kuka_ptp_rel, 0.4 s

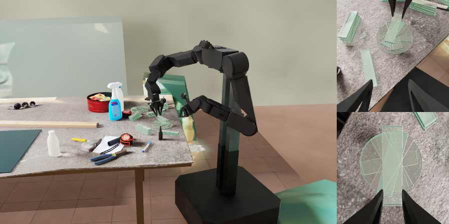R joints -61 51 90 -96 -38 53 36, 334 -195 69, -9 30 -95, 95 32 2, 28. L joints -10 -14 -34 128 13 -17 -65, 230 -8 119, 42 -60 -68, -82 -57 0, 53. Camera 927 1698 809, -31 -89 -34, -94 33 0

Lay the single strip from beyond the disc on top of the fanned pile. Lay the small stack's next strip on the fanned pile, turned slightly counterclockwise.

R: PTP_REL {A1 0.22, A2 -0.02, A3 -0.24, A4 0.07, A5 0.07, A6 0.13, A7 0.04}
R: GRIP(17.7)
L: PTP_REL {A1 -7.58, A2 -1.96, A3 2.97, A4 4.72, A5 -3.74, A6 3.35, A7 3.41}
L: GRIP(54.1)
